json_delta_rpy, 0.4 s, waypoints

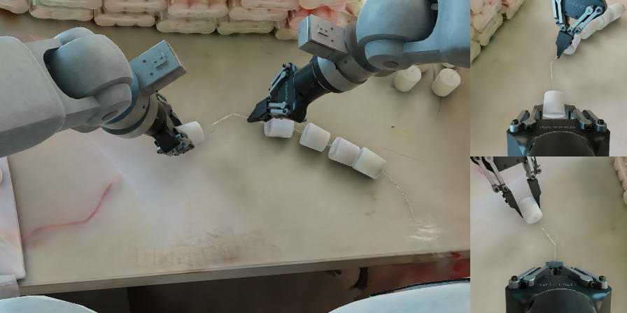R 469 15 27, 6 45 -89, 99 -11 0, 0. L 435 122 33, 21 -45 -87, -91 -42 0, 37. Camera 16 213 861, 41 -18 -89, -8 -98 16

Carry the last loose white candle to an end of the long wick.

{"right": {"position": {"x": 0.1, "y": 0.2, "z": 0.2}}, "left": {"position": {"x": 17.3, "y": -26.7, "z": -3.3}, "rotation": {"roll": -2.1, "pitch": -0.8, "yaw": -1.3}, "grip": 0.26}}
